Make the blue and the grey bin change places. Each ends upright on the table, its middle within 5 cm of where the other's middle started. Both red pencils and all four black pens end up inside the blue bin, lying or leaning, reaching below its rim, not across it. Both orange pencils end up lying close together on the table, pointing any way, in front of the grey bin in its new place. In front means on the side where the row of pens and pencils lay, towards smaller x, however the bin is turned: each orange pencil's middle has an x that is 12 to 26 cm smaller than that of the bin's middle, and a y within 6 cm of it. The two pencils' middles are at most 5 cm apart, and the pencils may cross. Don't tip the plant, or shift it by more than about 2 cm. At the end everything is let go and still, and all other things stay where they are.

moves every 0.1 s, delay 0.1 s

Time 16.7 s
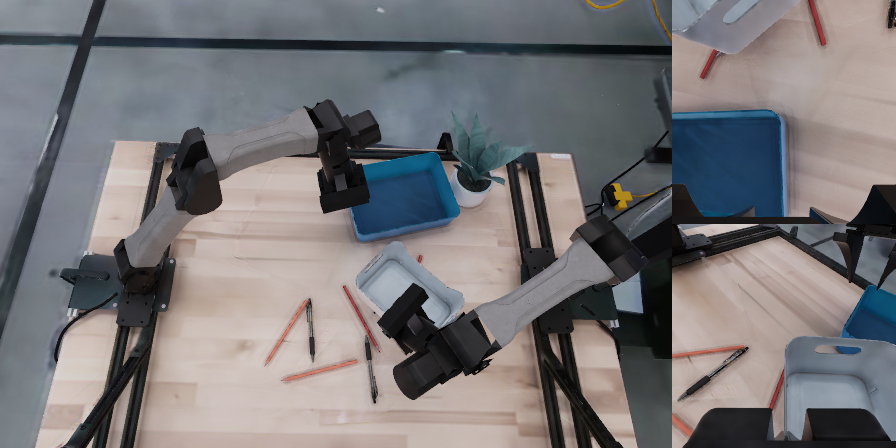C565 R533726302444557561568488573001 L515729371523594474403520485048

L474516432508520505495
L477517434511521500495
L479513436513521496500
R499499501 L480510435514522494500
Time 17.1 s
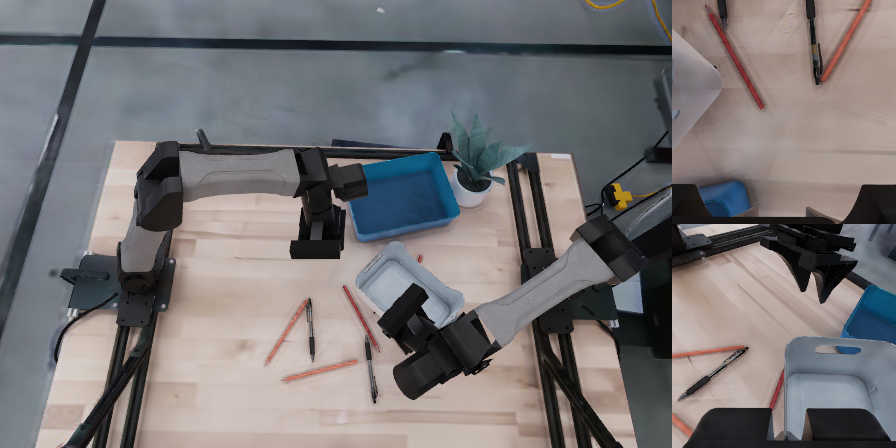C565 R533726302444557561568488573001 L505731349512596474401514505042

R497498502500499500499 L482509433514523493500
R496495503 L482513433514522493495
R494493503500497500499 L479518433514520494495
R488486508501495500499 L479522440512515496500
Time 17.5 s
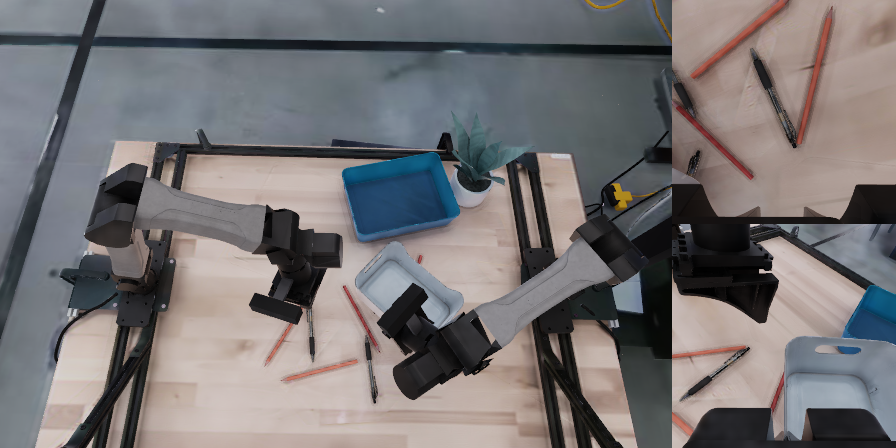C565 R532726302444557560567489573001 L496734320512598484409518537036

R482478513501493500499 L480523446510511496500
R471467522500489501499 L485522462508504497500
R461458527500486502499 L487521473506500498500
R450457534501481503499 L492516488504497499500
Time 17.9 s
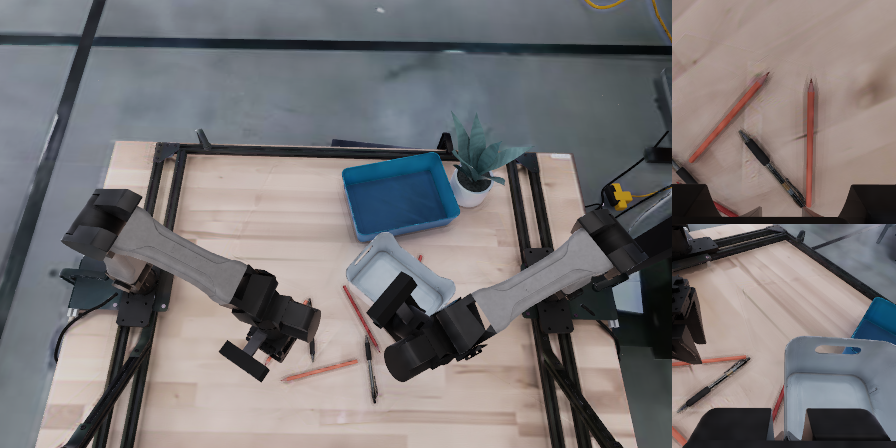C565 R529724306443557558564487576001 L490739301513598489418517554035

R442460537501477503499 L493515496503496500500
R437471540502472501499 L492515502503497502500
R433479541502470501499 L490515504504497503500
R429489540503468501499 L489514505504498504500
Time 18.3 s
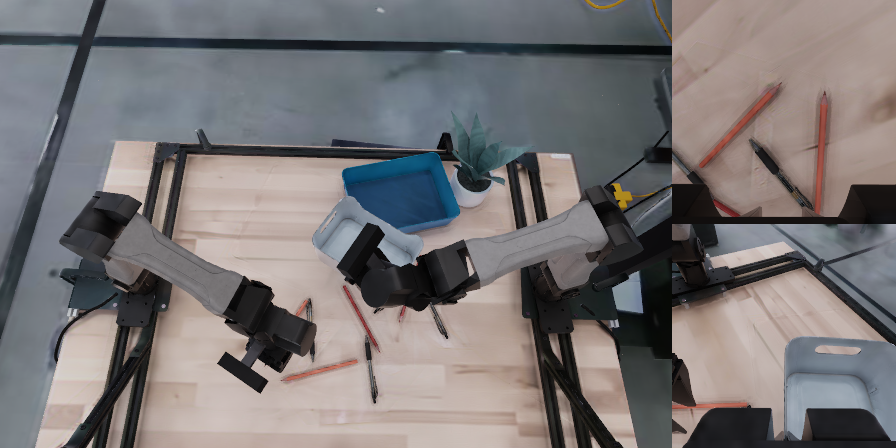C565 R511711323432557547552492585001 L491740297518598490418521553035

R427503538503466499499 L489514505503498504500
R431519534504466497499 L488514504503499505500
R436525532503466497499 L488514504503499505500
R444534528503467498499 L490512503503499504500
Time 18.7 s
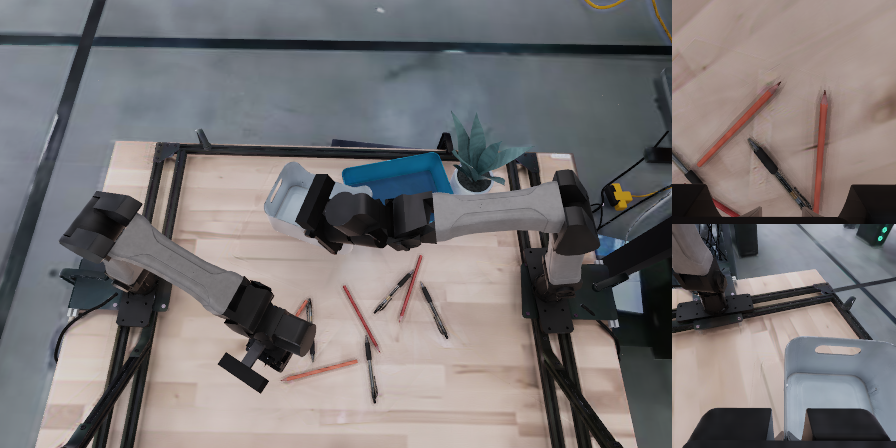C565 R493707339423555532534492594001 L491740298519598490417521552035

R449540525502468499499 L493509502502499503500
R456551521502471499499 L495507502502500503500
R459558518502474500499 L497505502
R464560515502478500499 L498505502
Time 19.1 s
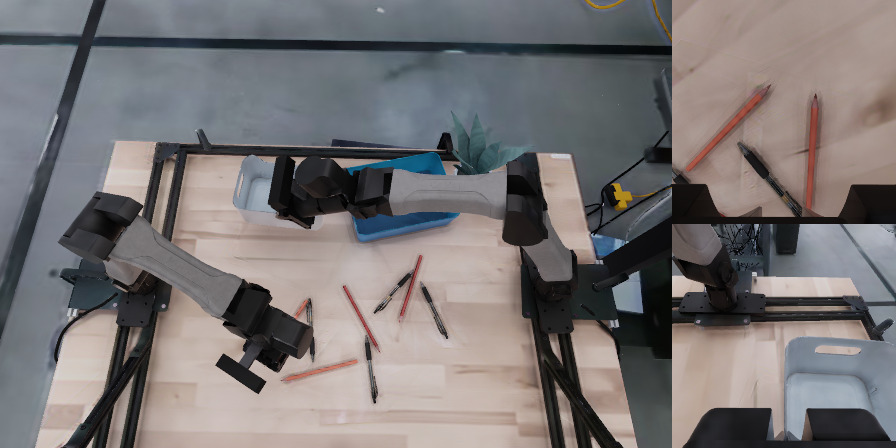C565 R476720353418556511507492599001 L489742298517598492417518552035

R467557514501482501499 L498504501
R471546511501487502499 L499502501
R474536510502491503499
R481526507502493503499
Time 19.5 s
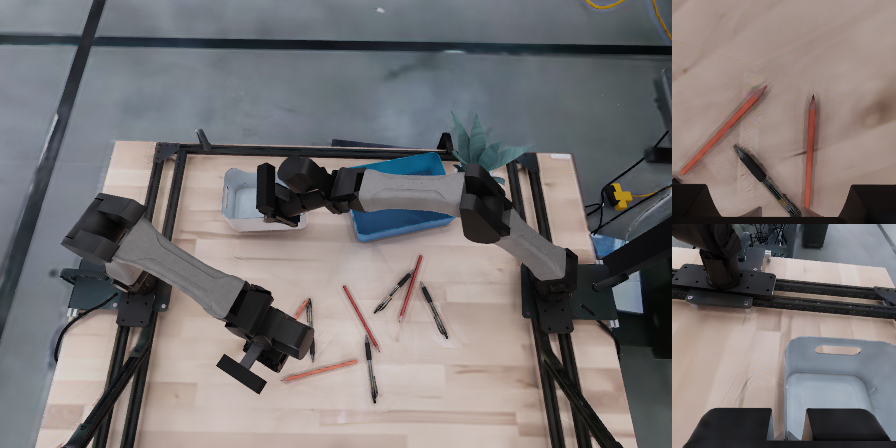C565 R468736358419558500494493600001 L488743298516599493416517552035

R485522505502495503499
R490519503502496502499
R492518503502497502499
R494516503501497501499
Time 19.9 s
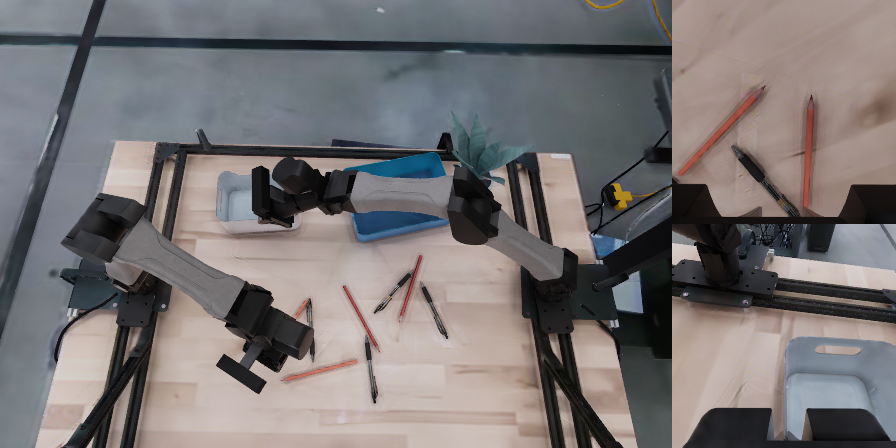C565 R464741359418557497491492599001 L488743299515599493416516552035

R496515503
R496515503 L501498499
R497515503 L501498499
R497515503 L502498499
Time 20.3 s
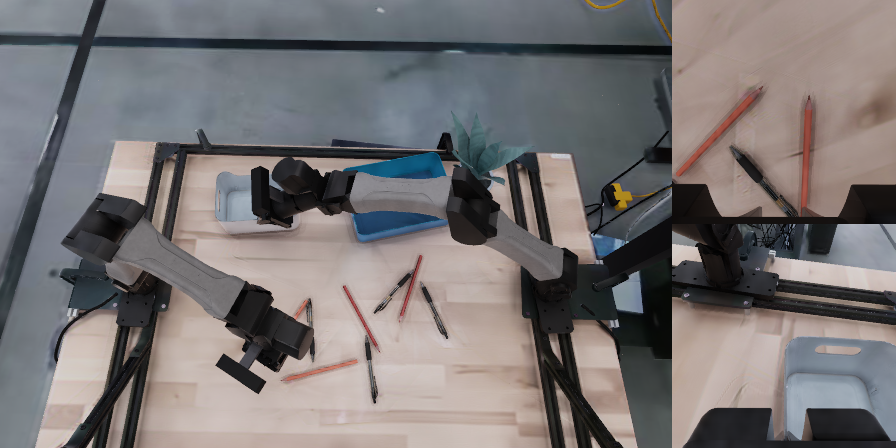C565 R464741359418556496490492599001 L488743299514599494416515552035

R497515503 L502498499
R498514503 L502498499
R500512502 L502498499
R503510500 L502498499
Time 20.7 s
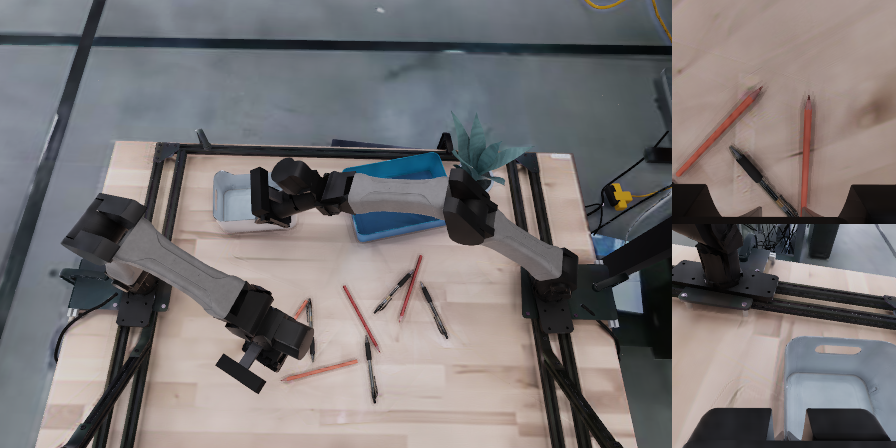C565 R462742360416555496489490599001 L488743299514599494416515552035

R504509499 L502498499
R504509499 L501498499
R504509499 L501499499
R504509498
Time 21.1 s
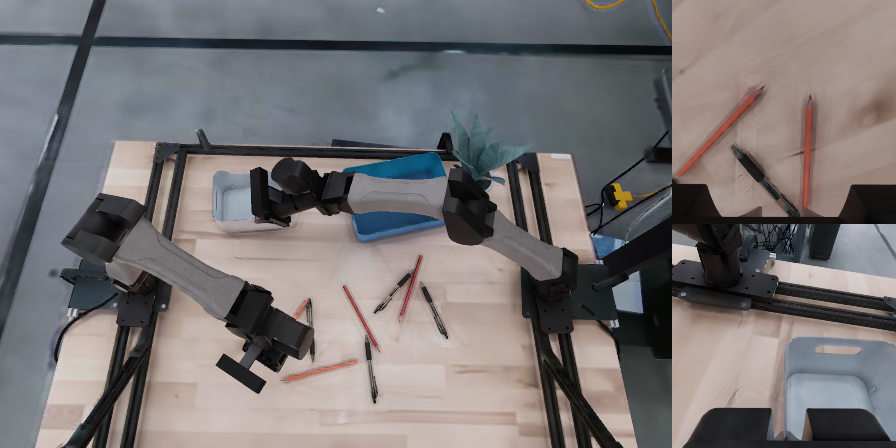C565 R462742360416554496488490599001 L488743299515599494416516553035

R504509498
R504509499
R504509498
R504508499
R504508499
R503508498
R503508499
R503508499
R503508499
R503508499
R503508499
R503507499
R503501499500501498540
R503494499500501498540
R503489499500501498539
R499474500501501501518
R494457501502500506500
